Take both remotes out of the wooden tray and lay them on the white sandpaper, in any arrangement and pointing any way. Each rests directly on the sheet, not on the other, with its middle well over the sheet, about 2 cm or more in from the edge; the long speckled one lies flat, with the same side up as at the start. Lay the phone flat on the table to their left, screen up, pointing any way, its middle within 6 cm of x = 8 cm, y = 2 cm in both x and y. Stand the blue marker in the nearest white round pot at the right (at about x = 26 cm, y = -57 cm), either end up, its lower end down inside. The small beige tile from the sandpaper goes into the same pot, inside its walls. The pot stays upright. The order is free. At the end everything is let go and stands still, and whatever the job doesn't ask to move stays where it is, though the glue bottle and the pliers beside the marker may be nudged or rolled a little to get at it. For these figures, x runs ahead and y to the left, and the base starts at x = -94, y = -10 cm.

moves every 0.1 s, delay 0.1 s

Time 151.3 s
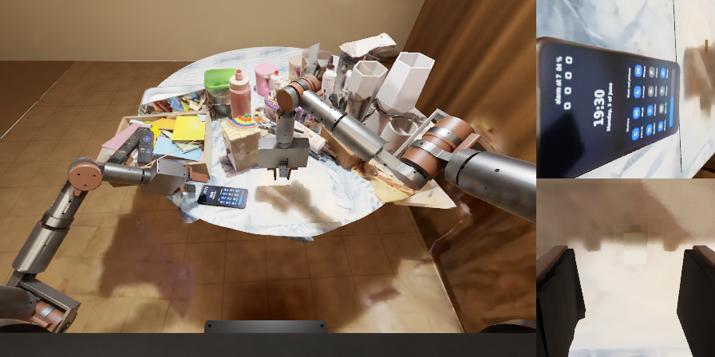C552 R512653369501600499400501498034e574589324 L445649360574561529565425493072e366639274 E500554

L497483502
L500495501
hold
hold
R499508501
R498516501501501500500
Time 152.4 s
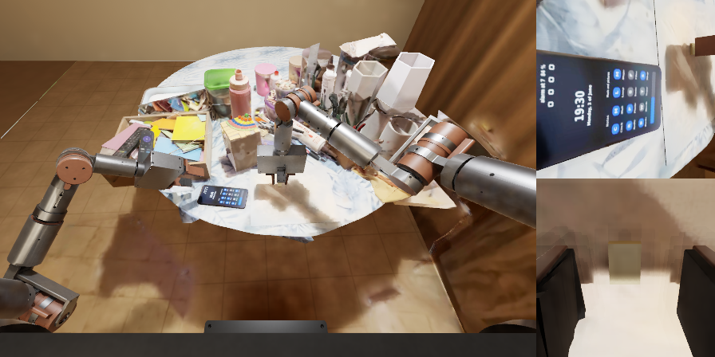C552 R511661369500600501400500499034e572591322 L445644361574561529565424492072e365638277 E500554

R500508500
R500504500
hold
hold
hold
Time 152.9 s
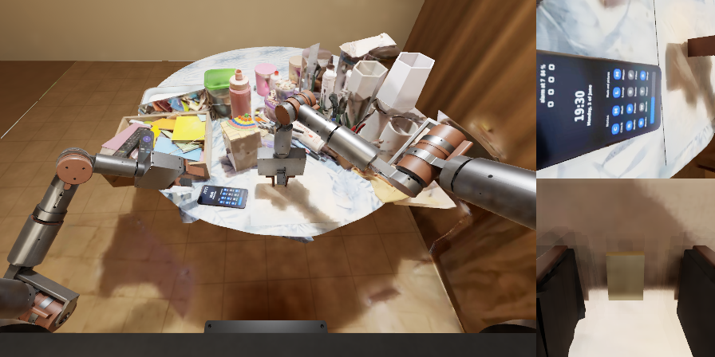C552 R511663369500600500400500499034e572592321 L445644361574561529565424492072e365638277 E500554

R500500500500500500494
R500500500500500500494
R500500500500500500488
R500500500500500500488
R500499500500500500488
R500500500500500500489
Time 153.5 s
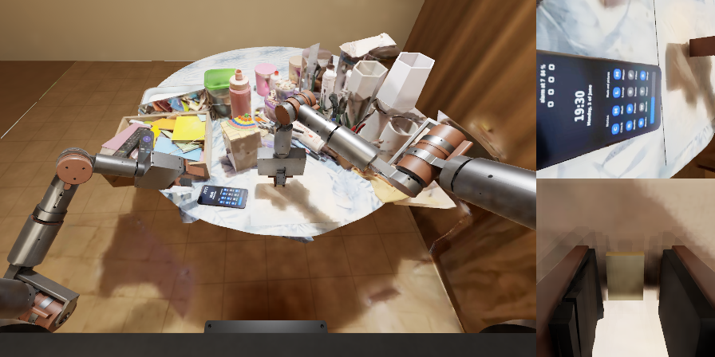C552 R511663369500600500400500499016e572592321 L445644361574561529565424492072e365638277 E500554

R500500500500500500491
R500499500500500500493
R500499500500500500493
R500500500500500500495
R500500500500500500495
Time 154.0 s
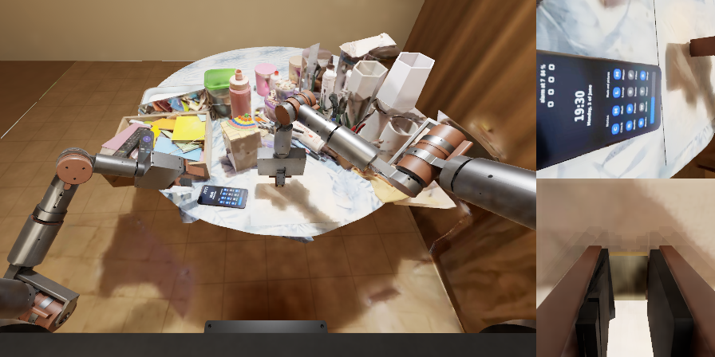C552 R511663369500600501400500499012e572592321 L445644361574561529565424492072e365638277 E500554

R500499500500500500504
hold
hold
hold
R500489500 L497490504500501505492
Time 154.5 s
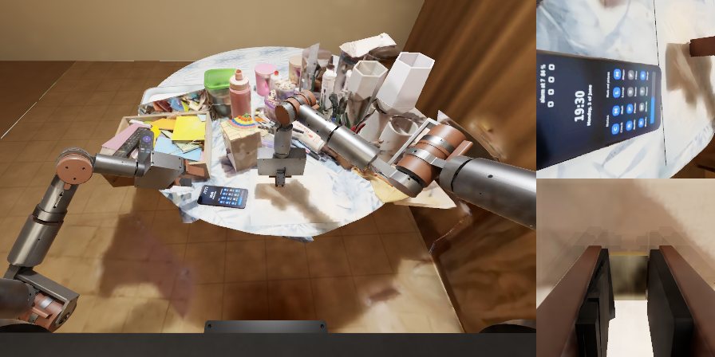C552 R511663369500600501400500499012e573592322 L445644361574561529565424492072e364636281 E500554

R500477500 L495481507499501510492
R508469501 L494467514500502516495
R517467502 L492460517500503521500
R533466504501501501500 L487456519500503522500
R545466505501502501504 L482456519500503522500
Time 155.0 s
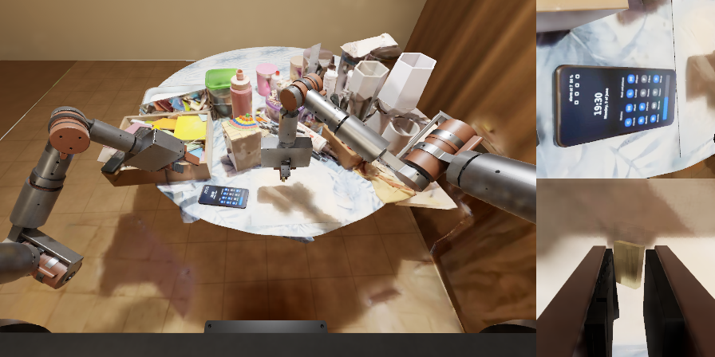C552 R517647369499600501400499498008e579591325 L440629367552582525585448492065e365623302 E500554

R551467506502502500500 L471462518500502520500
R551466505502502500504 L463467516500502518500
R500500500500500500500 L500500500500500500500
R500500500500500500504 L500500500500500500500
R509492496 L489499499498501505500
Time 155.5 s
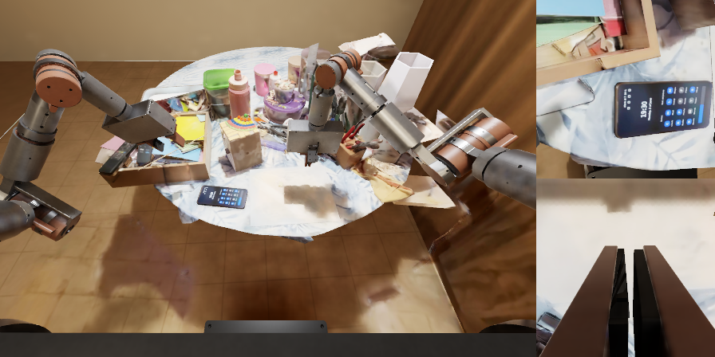C552 R530639369500600501400500499000e593591328 L430621369534592521594467491065e364608318 E500554

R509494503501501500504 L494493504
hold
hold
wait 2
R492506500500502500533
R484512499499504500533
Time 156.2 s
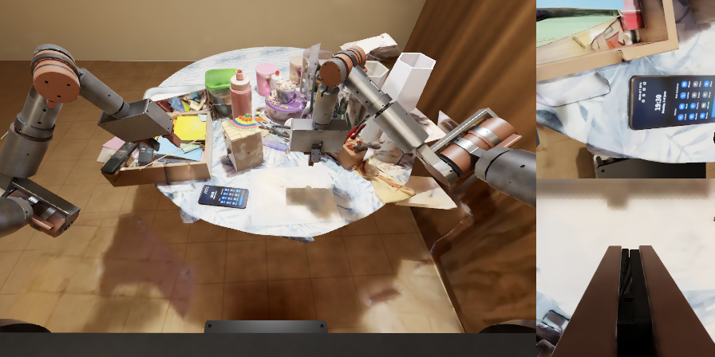C552 R533637370499600502400499502016e592591328 L429619371532592522595469491065e364606319 E500554

R476518498499506500517
R471521498499508500500
R469522497499508500500
R468522496499508500500
R474519496499506500500
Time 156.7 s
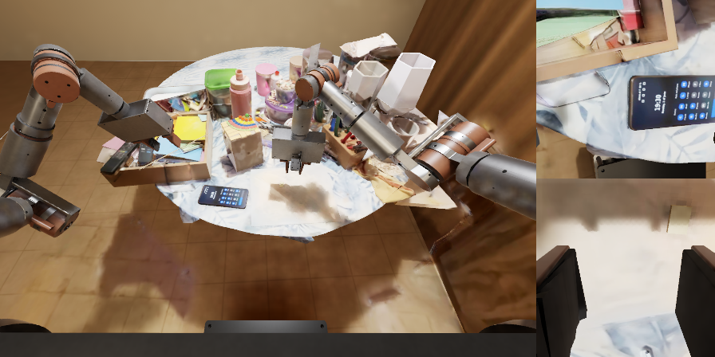C552 R519649370500600501401500516033e581592325 L429619371532592522595469491065e364606319 E500554

R479515497499505500500
R489507499
R496501499
hold
hold
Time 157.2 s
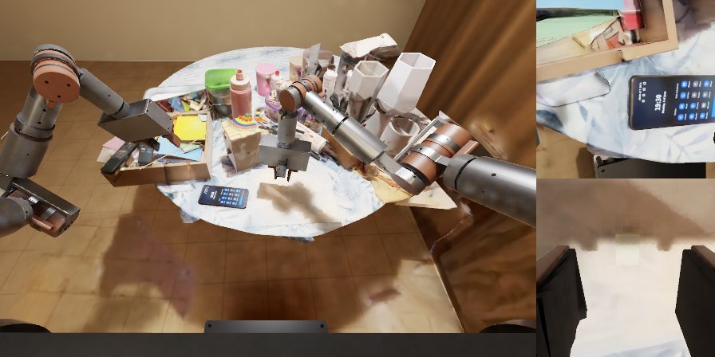C552 R513653369500600500402500521033e574592322 L429619371532592522595469491065e364606319 E500554

hold
R501509500
R501518501
R501519500
R500518500
R500513500
R500509499
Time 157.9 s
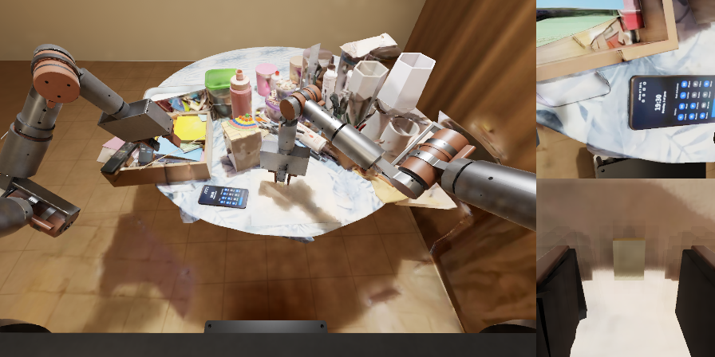C552 R513661370500600500402500522033e574594321 L429619371532592522595469491065e364606319 E500554

R500508500
R500508500
R500504499
hold
hold
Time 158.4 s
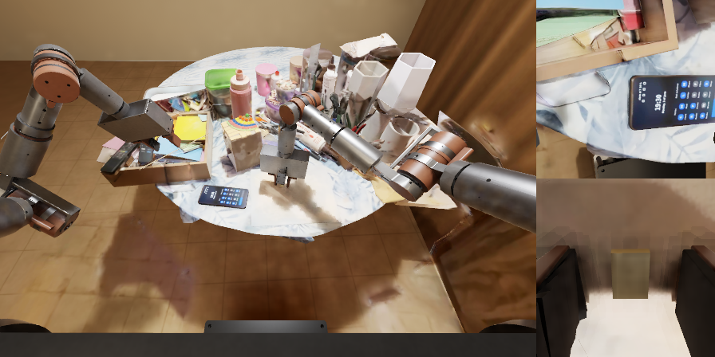C552 R513663370500600500402500521033e574595321 L429619371532592522595469491065e364606319 E500554

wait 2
R500501500500500500494
R500500500500499500494
R500500500500500500488
R500500500500500500488
R500500500500500500488
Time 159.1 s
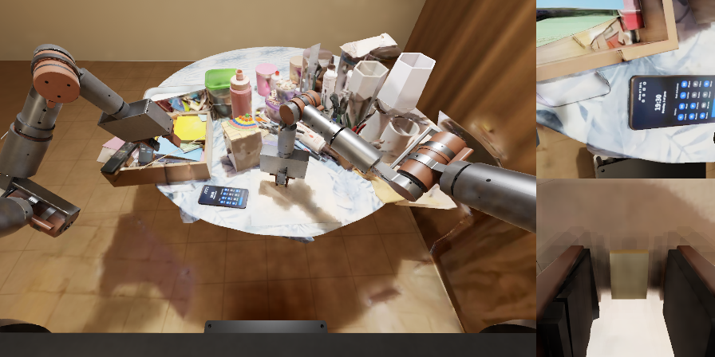C552 R513663370499600500402499521021e574595321 L429619371532592522595469491064e364606319 E500554

R500500500500500500489
R500500500500500500491
R500500500500500500493
R500500500500500500493
R500500500500500500495
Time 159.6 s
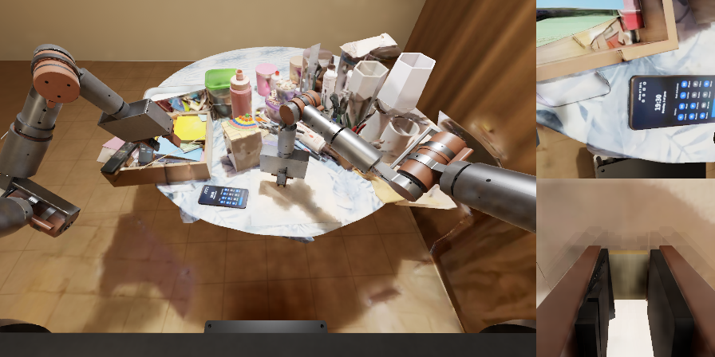C552 R513663370499600500402499521013e574595321 L429619371532592522595469491064e364606319 E500554

R500500500500500500504
hold
hold
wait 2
R500487500 L491495502500500503500
R500474500 L482492503500501506500
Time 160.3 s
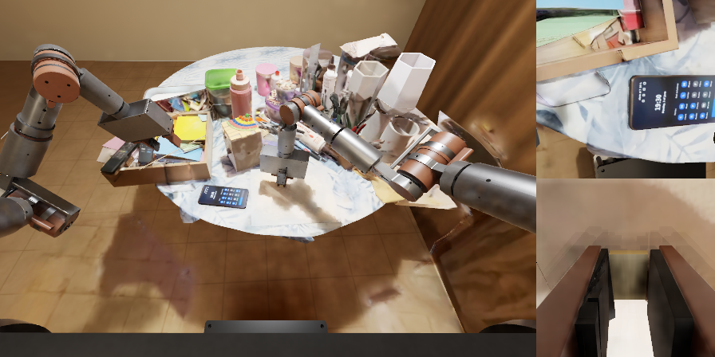C552 R513662369500600499402500521013e575595322 L428619371532592522595470490064e363604319 E500554

R510467502 L470486506500501509500
R522464503501499500500 L461483507499501511500
R538462505502498500500 L455483509500501511500
R549462506 L452485510500501511500
R554462507502499500500 L453489510500500510500
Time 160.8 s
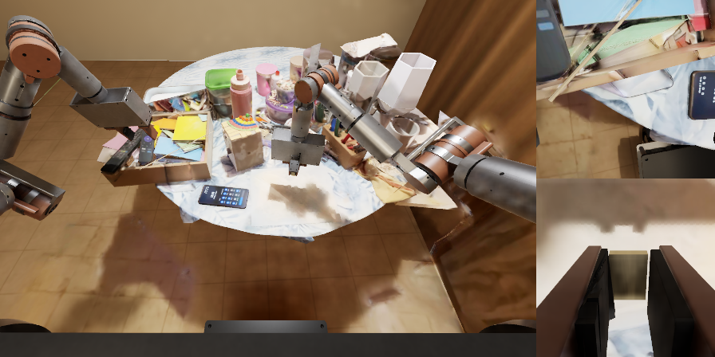C552 R527643370500600501402500518013e587593326 L407612375514597520599489487064e356594322 E500554

R554461506502498500500 L455491510500500509500
R554461506502498500500 L464494507500500507500
R554461506502498500500 L474495505500500505500e481483497
R554461507502498500500 L487498503500500503500e486487498
R555462508502499500500 L495499501
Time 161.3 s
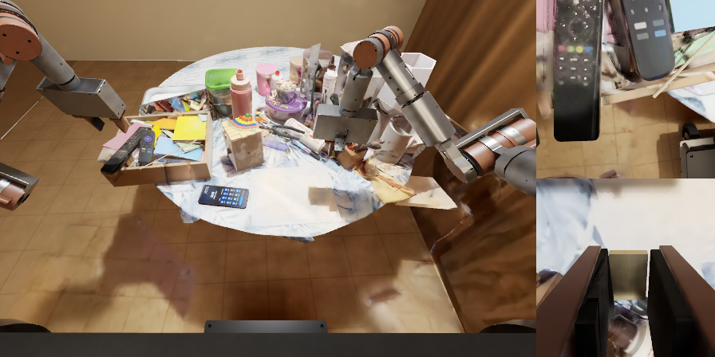C552 R555623372500600503401500514013e610588330 L391609378502598520599501488064e348587322 E500554

R557467512502499500500
R558472517502499500500e549474501
R558482522502499499500e547474498
R557489527
R554497531501499500500 Le495494499
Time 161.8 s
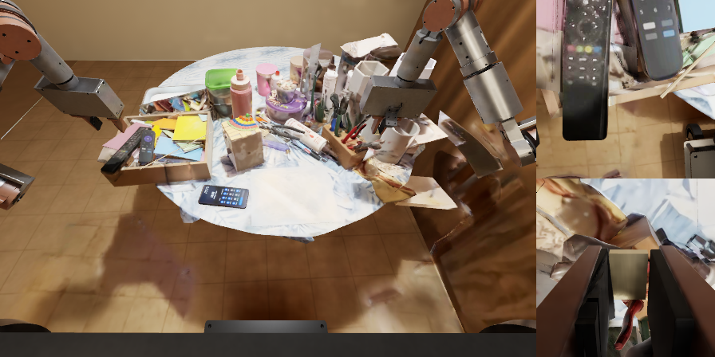C552 R585611381500600506401500511013e630578330 L391609378502598520599501487064e347585321 E500554

R552503533 Le494494499
R550506533501500500500
R548506533
R538505526501500500500e512483498
R528503520e510483499
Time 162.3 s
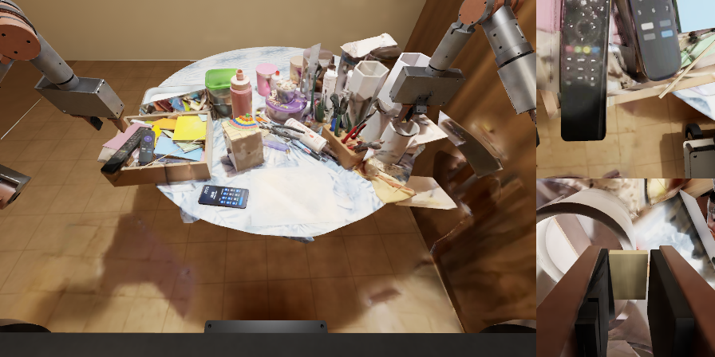C552 R609614398500600508400499509013e640572329 L391609378502598520599500487064e346584321 E500554

R516501510
R504499502
hold
hold
R501510500
R503519500
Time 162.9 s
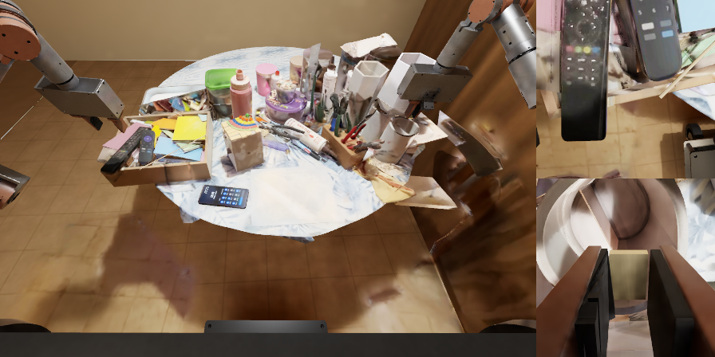C552 R613615401500600509400499508013e642570328 L391609378502598520599501487064e345584321 E500554

R503526500500499500500
R503528500
R502529501e506506496
R501529502e504504497
R502525502
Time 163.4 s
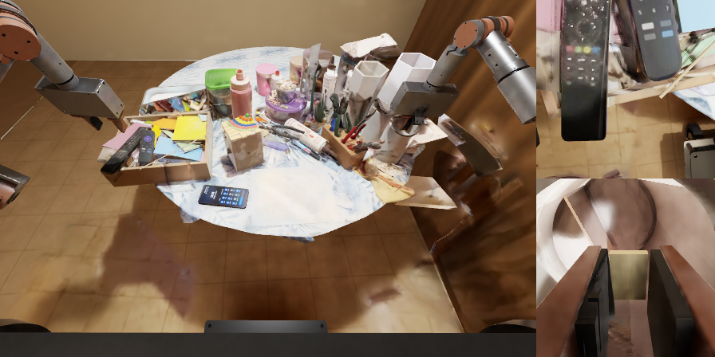C552 R614630402500600509400499507013e644575326 L391609378502598520599501487064e345584321 E500554

R500521501
R500518500
R500516500
R500508500
Re502495500
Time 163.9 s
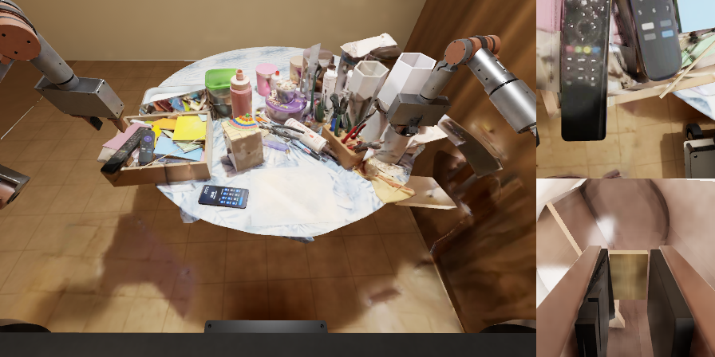C552 R615638402500600508400499508013e644577325 L391609378502598520599501487064e345584321 E500554

Re502494500
hold
hold
hold
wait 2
R500500500500500499514 L494510501499501500500
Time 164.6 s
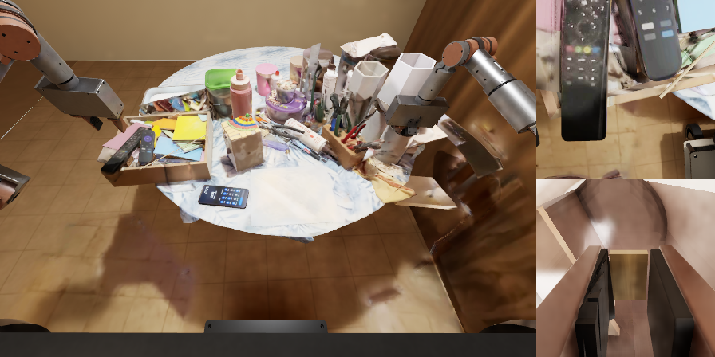C552 R614638402500600508400499507013e644577325 L391609378502598520599501487064e345585320 E500554

R500500500500500500511 L489521502499502500500
L483532503498503500500
L480538504497503501500
R500489499 L481534503498502501500
R500478498e505483501 L485528502498502500500
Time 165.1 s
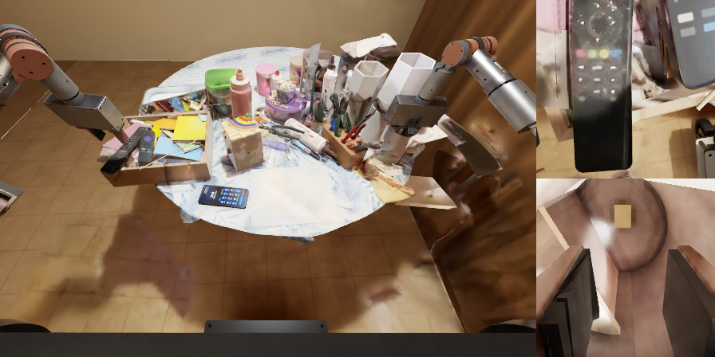C552 R614637402500600508400500507024e645575326 L384624380503599517598500482064e340589316 E500554

R499470498e506479502 L491515500
R500466498501501499500 L497505499
R502465496
R503464494
R504468493
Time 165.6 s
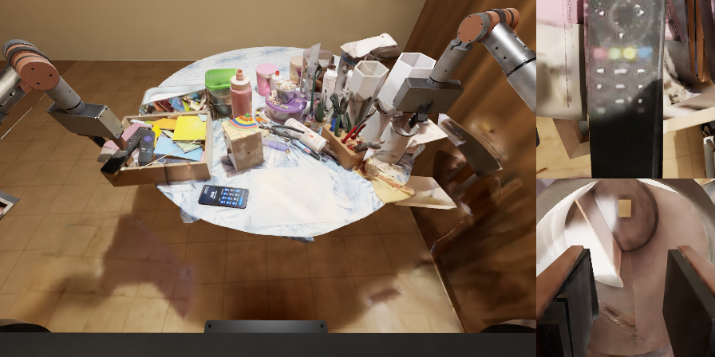C552 R615620400501600509400500508024e647567326 L381628380503599515598500481064e339591313 E500554

R504472493
R503485496
R501496500
hold
hold
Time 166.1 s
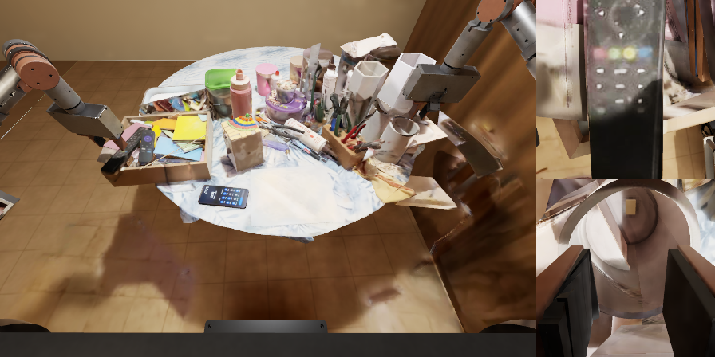C552 R616613398501600509400500508024e649563326 L381628380503599515598500481064e339592313 E500554

L500510502
L500520504501499500500
L501524503
L501524502
L500522502
L500520502
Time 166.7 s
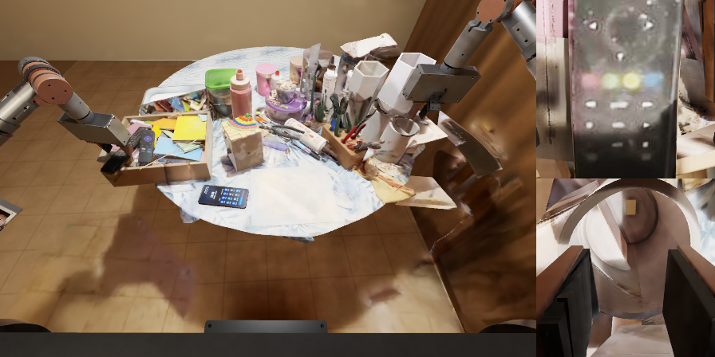C552 R616613398501600509400500508024e649564326 L381638382503598517598500482064e339595311 E500554

L500511501
L500503500
hold
hold
L500500500500499500493
L500500500500499500493
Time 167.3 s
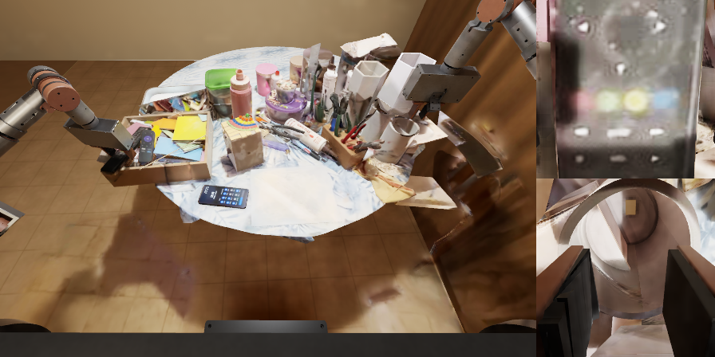C552 R616613398501600509400500508024e649564326 L381641383503599517598500482061e339597310 E500554

L500500500500500500486
L500500500500500500486
L500500500500500500486
L500500500500500500486
L500500500500500500486
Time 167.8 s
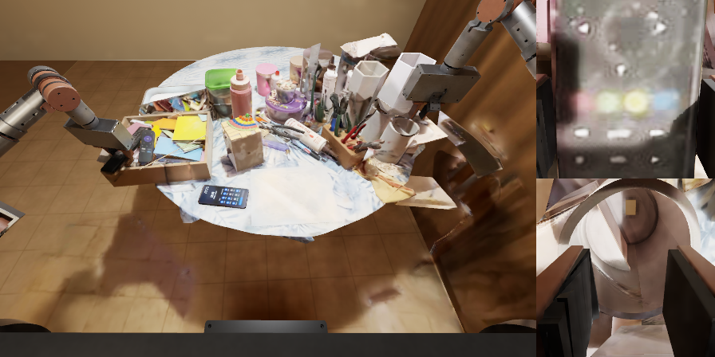C552 R616613398501600509400500508024e649564326 L381641383503599517598500483047e339597310 E500554

L500500500500500500493
L500500500500500500493
L500500500500500500493
hold
hold
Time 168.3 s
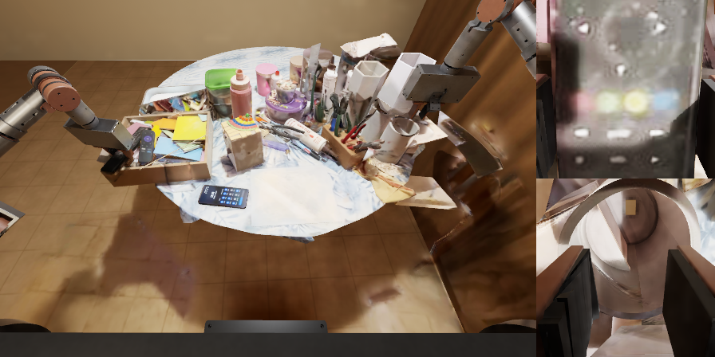C552 R616613398501600509400500508024e649564326 L381641383503599517598500483047e339596310 E500554

hold
R495499495499505501540 L500487496
R491498491498511502540 L500474493
R484498486497518503529 L503462490
R479498482496523503508 L505454487
R476498479495526504500 L524461485501502499490
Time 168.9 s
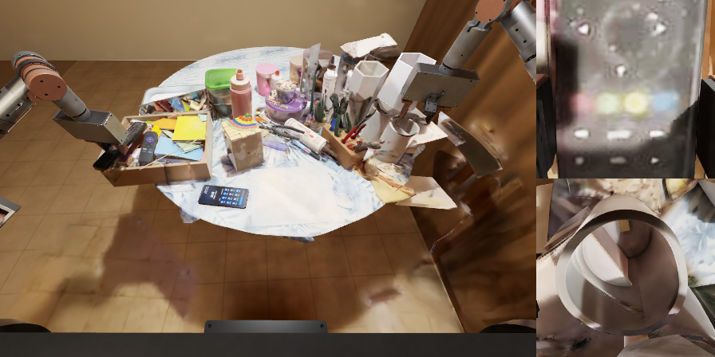C552 R610612392499600505406497535072e648565326 L383628378503599516598500483047e341593313 E500554

R474497477495528504500 L542470483501504499490
R473497476495529504500 L556483482501505499490
R473497476496529504500 L563493483501505498490
R473498477496529505500 L567497482500506498490e545512520
R473498478495528505500 L567496482501506498490e547509519
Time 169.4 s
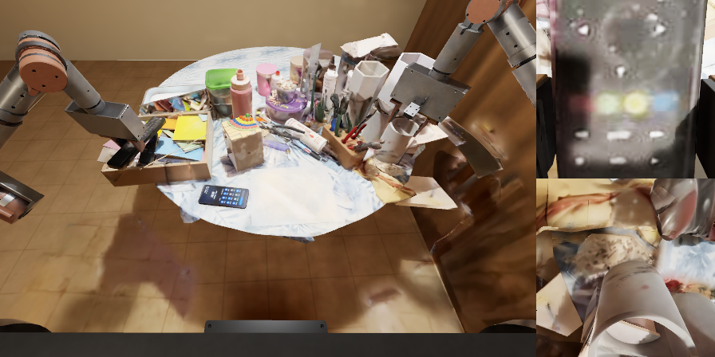C552 R596610380491600499440495580072e646570326 L411619368506598516597498476047e355593322 E500554

R471501483496528505500 L568496482501506498490
R469504489498529506500 L566497481501506499490
R467508496500529506500 L566496481501506498490
R466512502501529506500 L567496481500506498490
R463516510503528507500e483527499 L567497481500505499490
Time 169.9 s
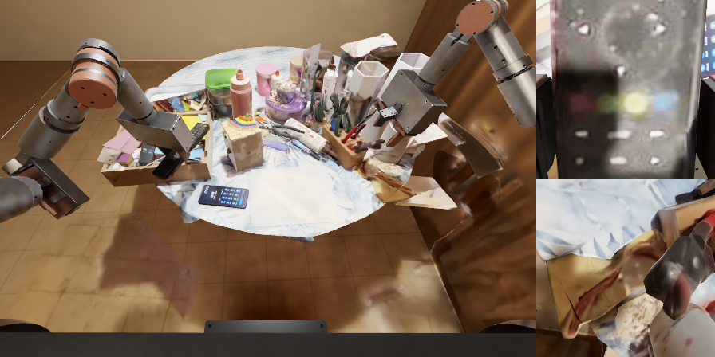C552 R579613375481598504493494600072e642579326 L446618358511598517594495466047e380595329 E500554

R462520516505528507500e480529499 L566497482501505499490e549492508
R461524522506527507500 L565505483501504499490e548496502
R461525526507526507500 L562512486501503499490
R460525527508527506500 L555522489501501500490
R460526527508527506500 L547530493501498501490
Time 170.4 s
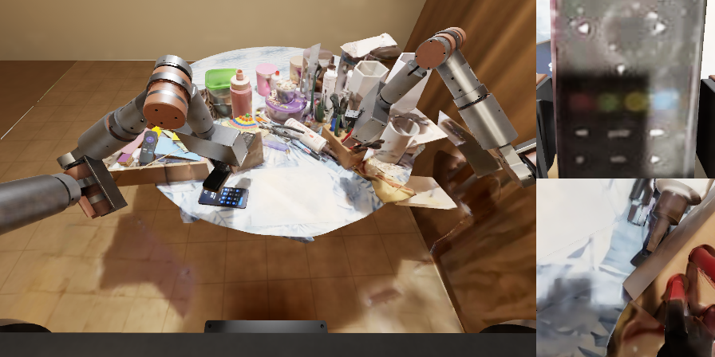C552 R560624389477593530547484587072e630592325 L478622351513597518592495461047e405596329 E500554

R461524526507525506500 L540538496501496502490e538522480
R463523524506523506500 L535543498501495503490e536525477
R471518518505517505500 L534545497501495502490
R478514511503512503500 L531545500501495502490
R489507506502507501500 L522540502501496502490
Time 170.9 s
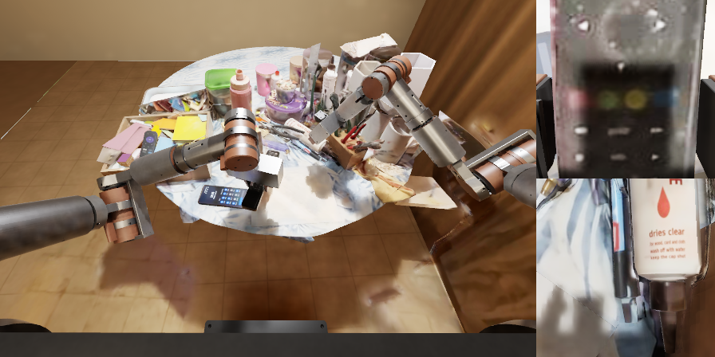C552 R544634401483586547577481561072e615600324 L497644351508597522595499470047e421604321 E500554

R496501501e493505498 L514534503501497501490e517516481
L508530504e511518482
L506529503
L502522503
L500516501
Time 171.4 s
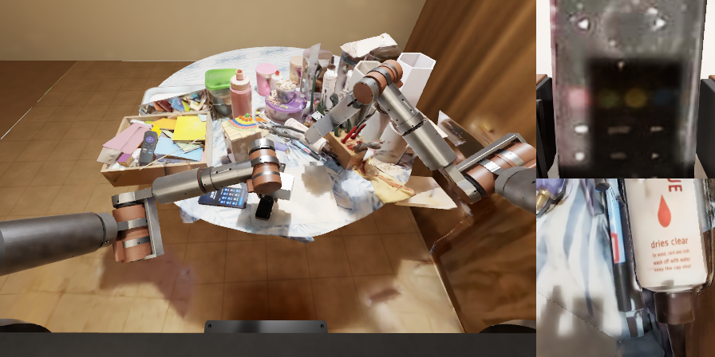C552 R542635401484586548578481559072e612602324 L501660353506597523596501473047e426610315 E500554

L500508500e503507493
L499502500e504504494
hold
hold
hold
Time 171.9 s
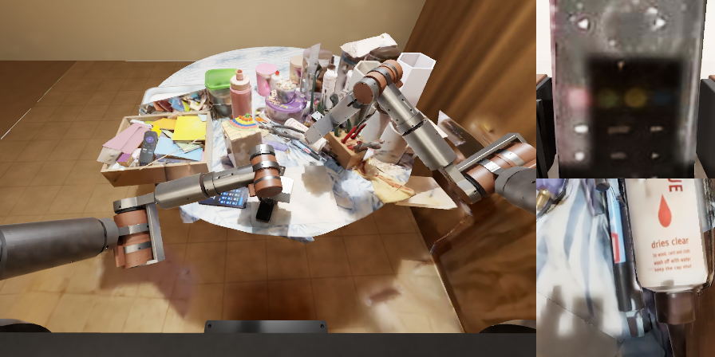C552 R542635401484586548578481559072e611601324 L502662353506597523596500472047e426612313 E500554

R502507496495501499500 L500500500499500500514
R504514493490503497500 L500500500499500500514
R506521489485505495500 L500500500500500500506
R506525486482506493500
R506527486481506493500 L500489497
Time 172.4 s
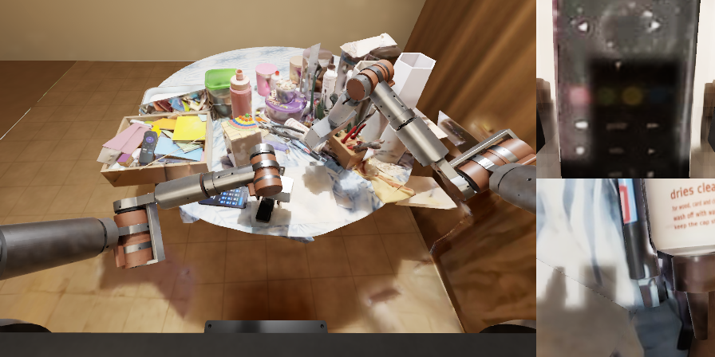C552 R545644396493595529581488557072e605599325 L502662353507597523596500472060e426612313 E500554

R505527486480506493500 L499478495e506498498
R504521488484506495500 L495471495e504497500
R502515490488504496500 L491467495500501500500
R501508495494502498500 L480464498
L472462500
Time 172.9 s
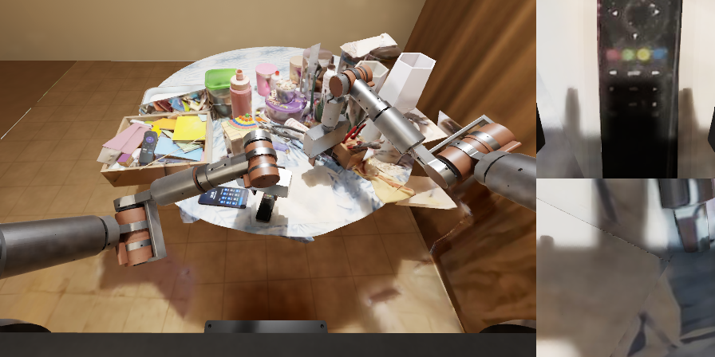C552 R548655390504600504585494553072e594593328 L497647350506597523596501471060e426610314 E500554

L469463501
L470463501
L476470501
L482477501
L491489500e491491509
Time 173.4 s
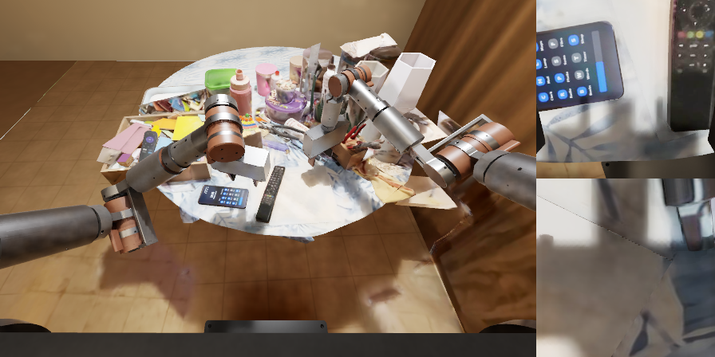C552 R548655390504600504585494553072e594592328 L483630350506597523596501471060e420607319 E500554

L498497501e494493507
hold
hold
hold
R504506503
R507512506
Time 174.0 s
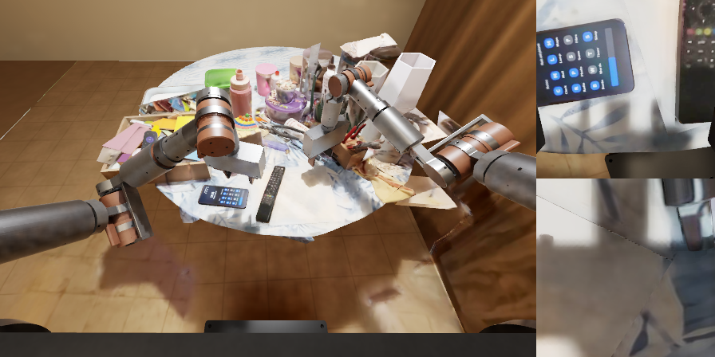C552 R548655391503600505585495553072e594592328 L482629350506597522596501472060e418606321 E500554

R505512505
R502511502
R500510500
R500509500
R497505503501500500500
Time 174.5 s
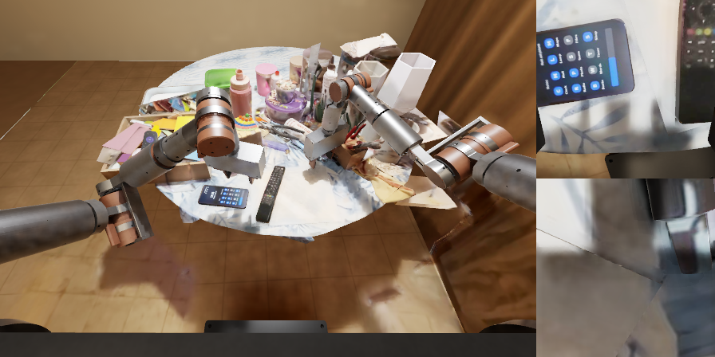C552 R550661392504600505585494552072e593593327 L482629350506597522596501471060e418606321 E500554

R495502505502500501500
R497501503
hold
hold
hold
